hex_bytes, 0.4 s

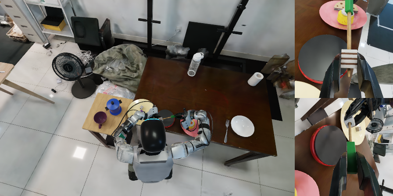R 194 1010 424, -83 54 16, -37 -74 56, 15. L 91 1055 419, 93 36 -4, 2 -16 -99, 23. Camera 1163, 0 87 49, 100 0 0

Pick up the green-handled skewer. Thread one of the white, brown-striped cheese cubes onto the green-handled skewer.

800800800800800800FFF8B77ED8B3800800800FFF
